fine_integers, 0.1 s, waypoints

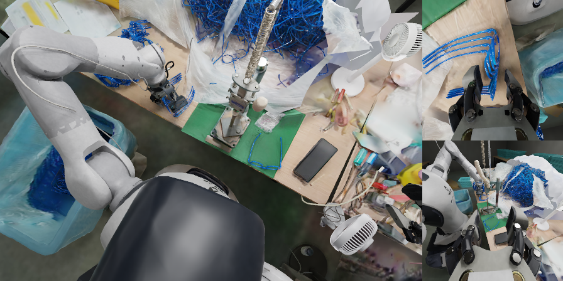R 338 -320 439, 26 96 -8, 97 -26 0, 59. L 311 361 23, -12 -18 -98, -95 29 6, 49. Camera 134 13 921, 16 11 -98, 57 -82 0
33794,-31986,43917,-14705,-11251,-13526,5917,31075,36106,2328,17546,-23529,1106,4890

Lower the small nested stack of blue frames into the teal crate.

33744,-31962,43928,-14720,-11243,-13537,6018,30898,36233,2184,17513,-23542,1042,0
